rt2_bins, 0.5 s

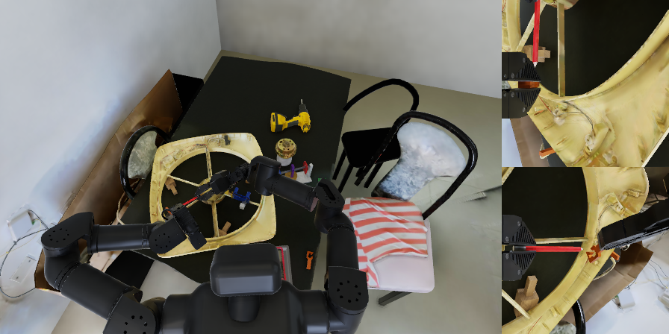R 494 189 126, -4 75 -66, 74 47 48, 6. L 405 288 139, 53 41 -74, -60 80 1, 8. Camera -105 -22 1185, 57 -1 -82, -4 -100 -2

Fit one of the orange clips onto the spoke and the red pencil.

0 133 140 117 125 126 139 255 128 128 128 128 128 128 255
